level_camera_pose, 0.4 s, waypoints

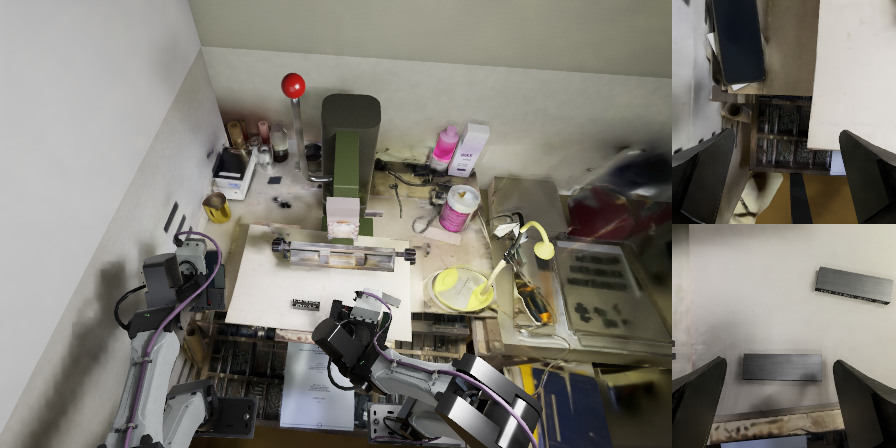R 74 907 307, 16 51 85, 97 6 -22, 86. L -293 833 347, 3 71 70, 100 -1 -4, 87. Camera 947, 2 84 54, 100 -2 0
R518727327516551585597506478086 L427708337503571570600499496087

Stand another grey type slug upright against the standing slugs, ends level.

R518730326519553582598499478087
